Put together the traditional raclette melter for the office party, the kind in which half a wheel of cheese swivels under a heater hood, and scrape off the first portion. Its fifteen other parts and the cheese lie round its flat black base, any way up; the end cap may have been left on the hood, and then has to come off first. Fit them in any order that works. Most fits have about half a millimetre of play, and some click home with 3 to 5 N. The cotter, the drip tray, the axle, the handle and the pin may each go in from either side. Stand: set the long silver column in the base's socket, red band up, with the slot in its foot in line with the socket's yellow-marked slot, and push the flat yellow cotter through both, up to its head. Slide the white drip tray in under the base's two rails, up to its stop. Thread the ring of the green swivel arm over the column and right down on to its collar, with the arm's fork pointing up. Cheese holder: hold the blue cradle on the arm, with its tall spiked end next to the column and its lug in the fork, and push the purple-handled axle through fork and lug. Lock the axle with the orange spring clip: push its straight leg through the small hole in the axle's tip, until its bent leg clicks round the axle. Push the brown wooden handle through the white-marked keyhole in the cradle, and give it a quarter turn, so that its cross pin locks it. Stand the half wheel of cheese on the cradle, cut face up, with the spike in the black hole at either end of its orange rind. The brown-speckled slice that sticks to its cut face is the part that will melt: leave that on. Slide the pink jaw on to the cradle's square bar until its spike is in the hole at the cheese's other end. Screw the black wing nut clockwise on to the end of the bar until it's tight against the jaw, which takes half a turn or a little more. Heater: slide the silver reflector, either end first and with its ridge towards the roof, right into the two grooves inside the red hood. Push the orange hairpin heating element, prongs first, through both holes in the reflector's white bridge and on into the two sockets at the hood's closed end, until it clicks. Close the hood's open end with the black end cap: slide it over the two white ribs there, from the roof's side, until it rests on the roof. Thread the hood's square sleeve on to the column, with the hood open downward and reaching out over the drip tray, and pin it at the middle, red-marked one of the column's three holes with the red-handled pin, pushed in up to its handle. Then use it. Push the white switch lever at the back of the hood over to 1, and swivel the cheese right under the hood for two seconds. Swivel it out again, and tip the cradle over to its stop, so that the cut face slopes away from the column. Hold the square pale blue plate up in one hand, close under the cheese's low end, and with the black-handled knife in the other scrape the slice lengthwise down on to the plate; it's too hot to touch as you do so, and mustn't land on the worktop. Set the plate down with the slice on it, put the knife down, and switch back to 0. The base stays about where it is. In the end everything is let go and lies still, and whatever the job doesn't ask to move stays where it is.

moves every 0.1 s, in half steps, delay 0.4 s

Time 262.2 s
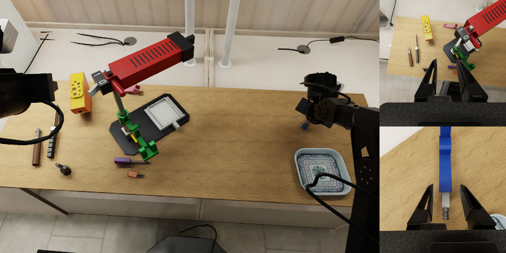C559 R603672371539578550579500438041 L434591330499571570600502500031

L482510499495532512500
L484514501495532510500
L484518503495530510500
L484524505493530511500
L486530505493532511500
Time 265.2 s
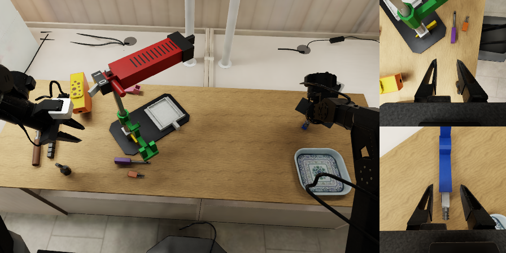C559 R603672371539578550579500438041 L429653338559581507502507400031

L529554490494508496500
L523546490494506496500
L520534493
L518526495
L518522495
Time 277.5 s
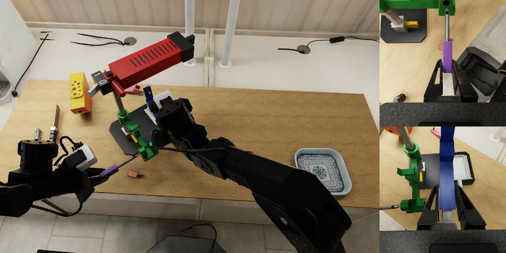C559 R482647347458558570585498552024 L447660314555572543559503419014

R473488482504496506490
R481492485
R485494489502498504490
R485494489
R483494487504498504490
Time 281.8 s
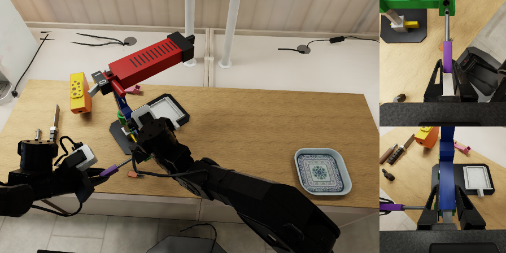C559 R468645338446547570580502560024 L447660314555572543559503419014

R498512498
R498516498
R500512498
R500510498
R498506498
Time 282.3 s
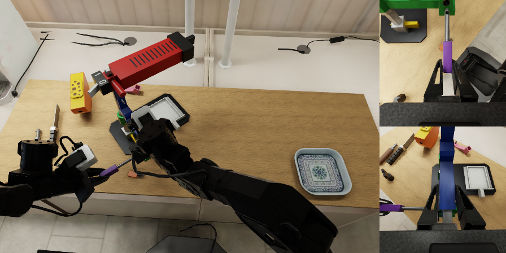C559 R468646339446547570580502561024 L447660314555572543559503419014

R498508498
R498508498
R500508498
R500508498
R498508498
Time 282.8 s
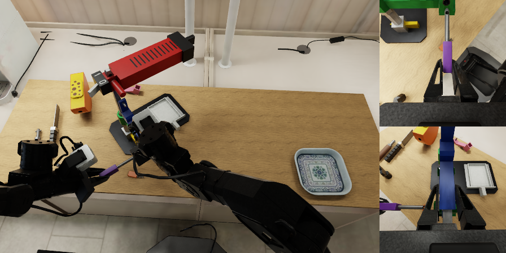C559 R468649339446547570580502560024 L447660314555572543559503419014

R498504498
hold
hold
hold
hold
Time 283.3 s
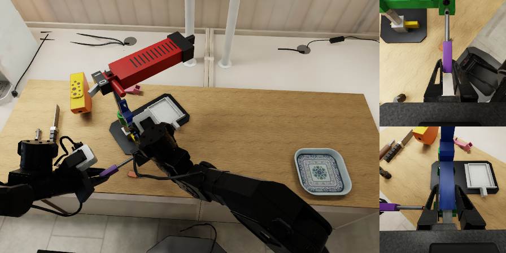C559 R468650339446547570580502561024 L447660314555572543559503419014

L502498500500496500490
L506494500498494500490
L510496501
L513500507
L508502505
L504502502
hold
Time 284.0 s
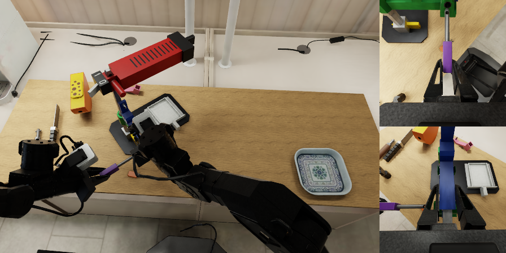C559 R468650338446547570580502560024 L448659314554572544561503421014

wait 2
R502498502 L498504500
R502498504498500500490 L496506498
R504494504 L496506498
R504494504 L498504498
R502494502
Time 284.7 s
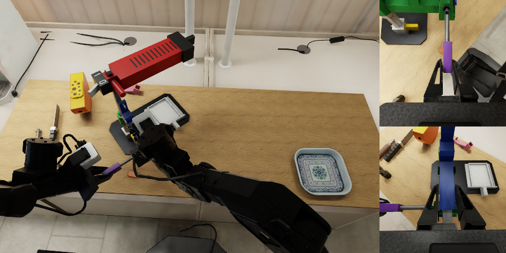C559 R468650338446547570580502560024 L449659315554572544561503421014

R500496502
hold
hold
hold
hold
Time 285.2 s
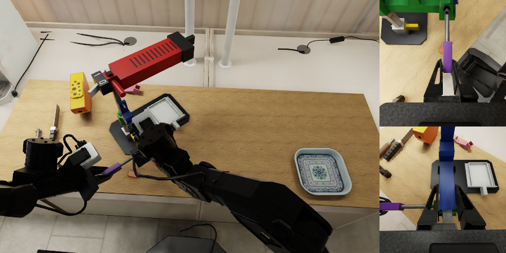C559 R468650338446548569580501561024 L449659315553572544561503421014

R504506502 L504498502
R504510502 L508496505
R502510500 L506498504
R498510498 L504498502
R498508498 L504498504
R498508498 L506498506
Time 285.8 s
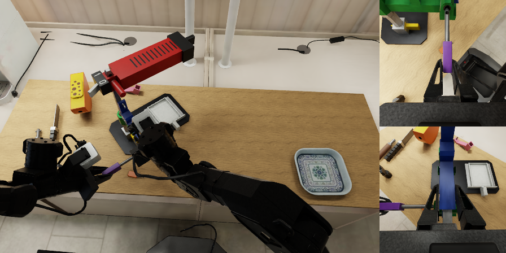C559 R468650338446547569579502561024 L449659315553572544561503421014

R500506500 L511498507
R500508500 L513498509
R500508500 L513498511
R500508498 L511498509
R500506500 L509498507
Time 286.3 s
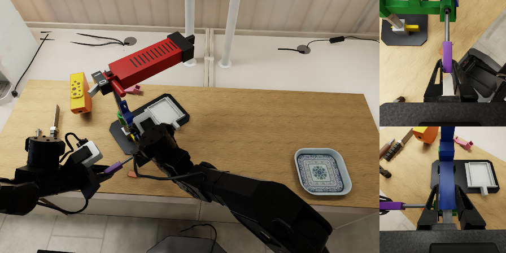C559 R468650338446548569579502561024 L450659316553572543561502421014

L509498507
L509498507
L509498507
L509498507
L511498509
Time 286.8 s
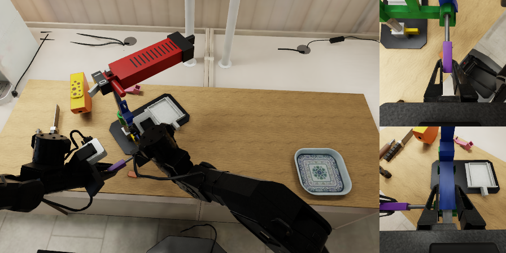C559 R468650338446547569579502561024 L452659317553573543561502421014

L513498509
L511498507
L506498504
L502498504
hold
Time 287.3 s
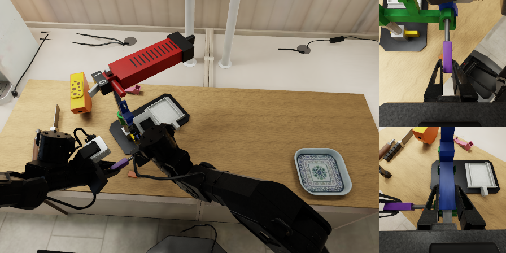C559 R468650338446547569579502561024 L454659319553573543561502421014

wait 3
R496498496500500500514 L500498500502500500508
R494496494 L500500500
R496498496500500500496
R496498496500500500495
L504500504
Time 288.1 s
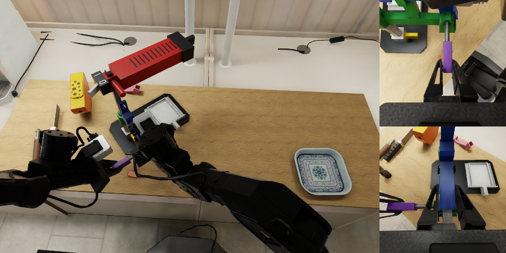C559 R468650338446547569580502561027 L454659319553573544561503421014

L509500507
L513498509
L513498509
L513498511
L513498511
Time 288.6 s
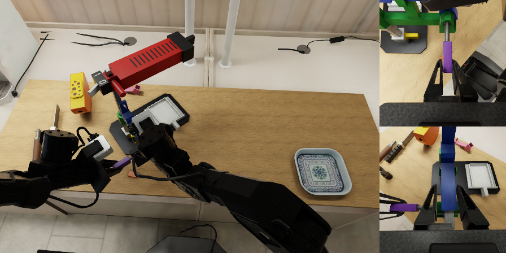C559 R467650338446547570580502560030 L455659320553573544561503421014

L513500511
L513500509
L513498511
L513498511
L513498509
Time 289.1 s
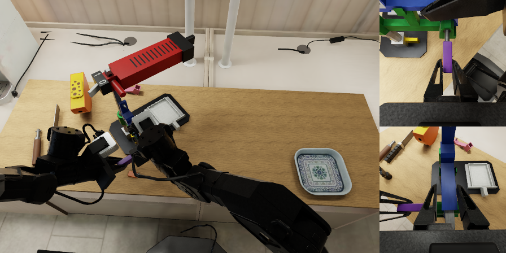C559 R467650338446547570580502560030 L458660322553573544561503421014

L511500509
L513500509
L513498511
L509498507
L504498504
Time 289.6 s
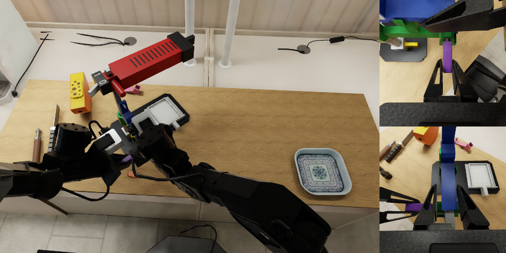C559 R467650338446547570580502560030 L460660324553573544561503421014

L502498504
L504498504
L504498504
L502498504
R500500500 L500500500
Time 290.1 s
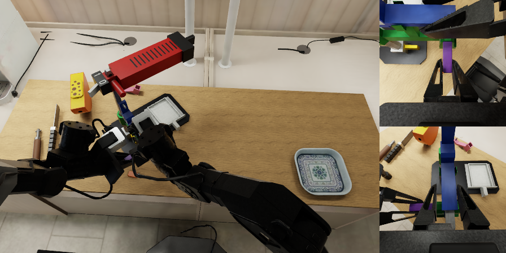C559 R468650338446547570580502560031 L462660325553573544561503421014

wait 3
L500500500500500500524
L500500500500500500524
R504500504 L498504496496500500514
R504500504 L498504494
R504500504 L498502496
R502500504
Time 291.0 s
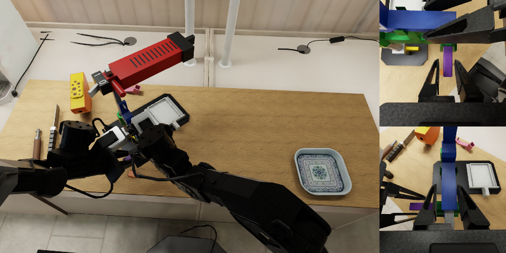C559 R467650338445547569579503561031 L462659326553572545561504421030

hold
hold
hold
L483478487
L466454474
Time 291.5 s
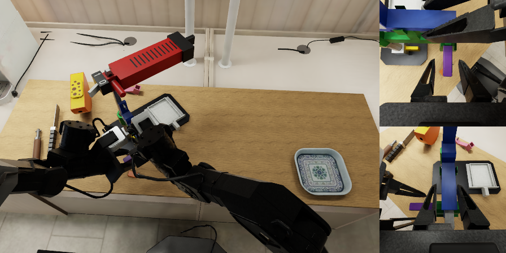C559 R467650338446547569579502561031 L462659325553572544561503421038

L445448492504488500500
L433460511506478500500
L455484511502484500500
L455500517500480500500
L444510526498472500500
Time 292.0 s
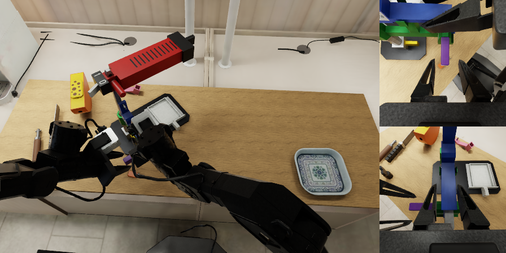C559 R467650338446547570580502561031 L456653322552572545563502422038

L442514526498472500500
L440518524498474500500
L434518525500470500500
L439516520500472500500
L439520514498474500500
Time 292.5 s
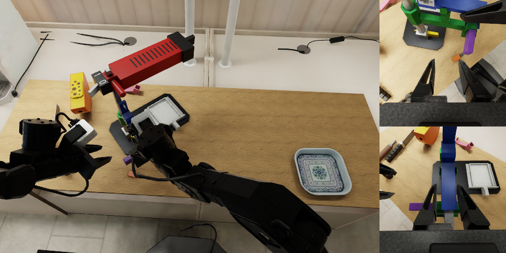C559 R467650338446547570580502561031 L444652327543572554577502436038

L431522515498470500500
L437522512498472500500
L436522506500474500500
L430524505500470498500
L436524500498472498500
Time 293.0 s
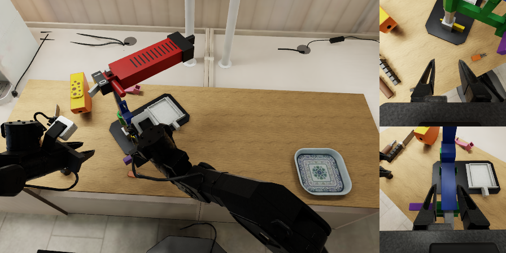C559 R467650338446547570580502561031 L428656332529572563590502456038

L438524496500472500500
L431526493500470500500
L437526490498474498500
L437528486498472498500
L433528483500470500500
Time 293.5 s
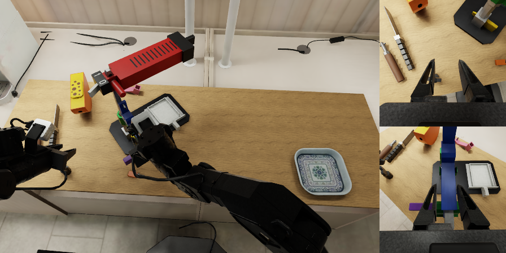C559 R467650338446547570580502561031 L413661334515572568597502477038

L440528480500474498500
L442530478500474498500
L444528478498474498500
L452528477498476498500
L465518484500482500500
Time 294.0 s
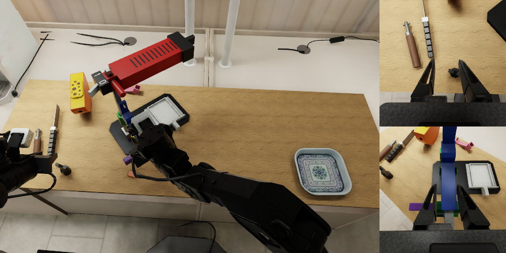C559 R467650338446547570580502561031 L398667331499571570600501500038

L473522490498488500500
L478520498500490500500
L480520499500490498500
L484518497498492498500
L486514497498494500500
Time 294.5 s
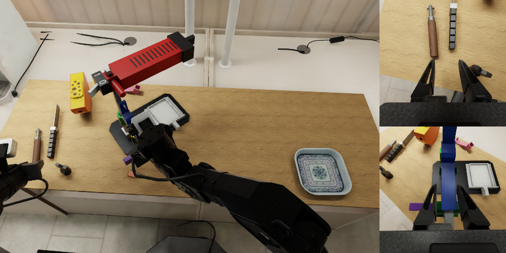C559 R467650338446547570580502561031 L388672327489571569599500516038

L486512499500494500500
L488512499500494500500
L488514497498494500500
L490510499
L494506498
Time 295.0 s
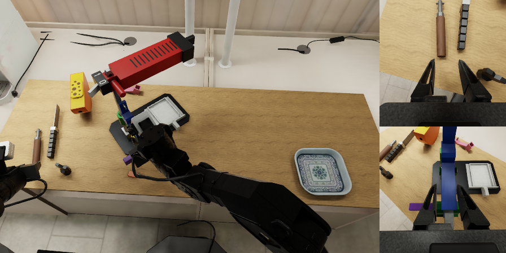C559 R467650338446547570580502561031 L384675328485571569598499522038

hold
hold
hold
hold
hold
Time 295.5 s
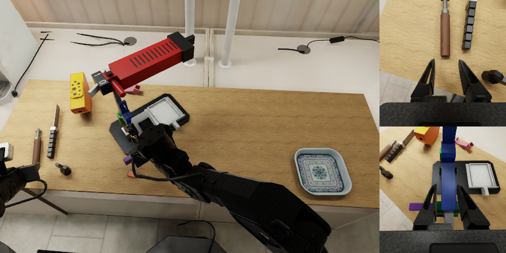C559 R467650338446547570580502561031 L383677327484572568597500524038

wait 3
L499512512504500500500
L498520524506500502500
L502528522
L503516514
L501510514
L497510516
L499512516
L499512514
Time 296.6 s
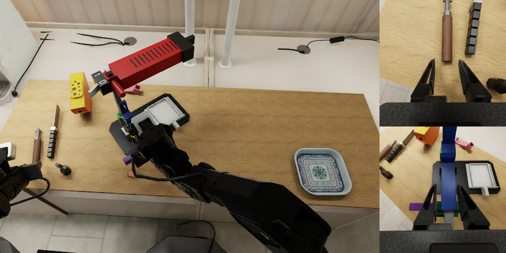C559 R467650338446547570580502561031 L382682330482570569597499525038

L499508514
L499510514
L499508512
L501504508
L502500506
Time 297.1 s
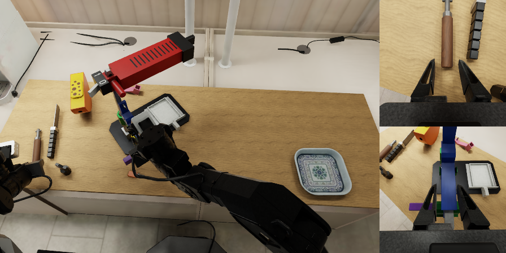C559 R467650338446547570580502561031 L381684333482570569597500525038

L502498504
L502498504
hold
hold
hold
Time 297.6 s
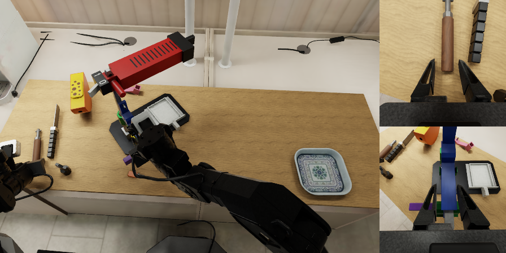C559 R467650338446547570580502561031 L381685335482570569597500525038

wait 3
L500500500500502502472
L500500500500502502472
L500500500500500500485
L500500500500500500491
L500500500500500500491
L500502500500500500491
hold
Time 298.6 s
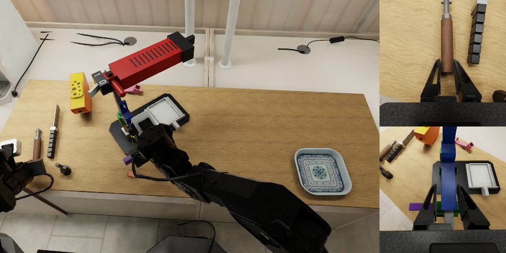C559 R467650338446547570580502561031 L381685335482570570597500525020

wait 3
L502468496
L501436492500502500490
L518420477498516504490
L535424461496530506490
L545444455494534504490
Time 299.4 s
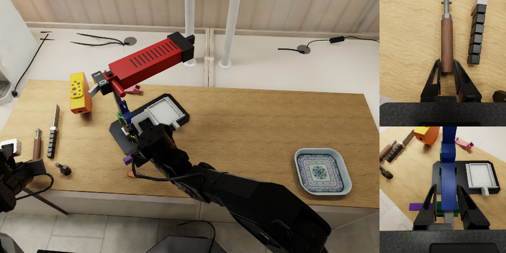C559 R467650338446547570580502561031 L381684334483571569597500525020

L545452461496536504490
L550460468498536502490
L552462472500536502490
L553462480500538502490
L553462484500538502490
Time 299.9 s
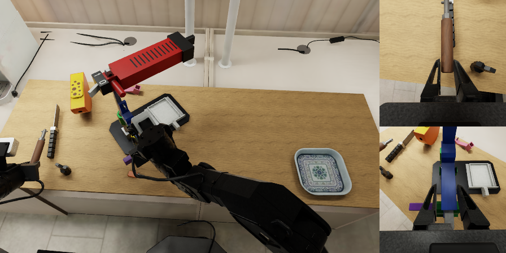C559 R467650338446547570580502561031 L391670325498575567600503499020

L551460490502538502490
L552458494504540502490
L550456500504540500490
L550454504504538500490
L551454512504538500490
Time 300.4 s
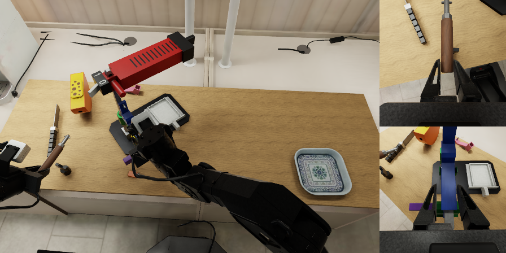C559 R467650338446547570580502561031 L405663319520576561594503465020

L553454516506538498490
L550458527506534498490
L544468529504528498490
L540474527504524498490
L525484516502514498490
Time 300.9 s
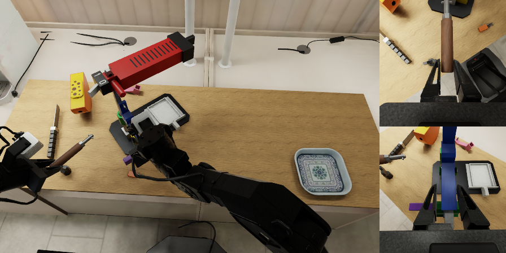C559 R467650338446547570580502561031 L418653320541575552576504435020

L519490515502508500490
L519494517
L519494517
L515496515
L513494513502504500490
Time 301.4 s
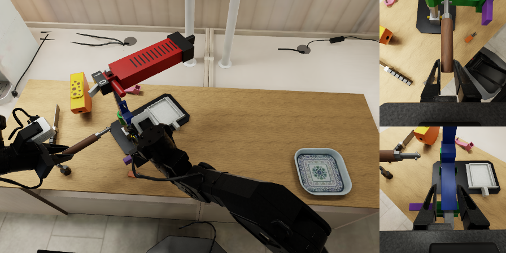C559 R467650338446547570580502561031 L426648325550573546564504423020

L513496513
L511496513
L513496511
L509494509
L504496506
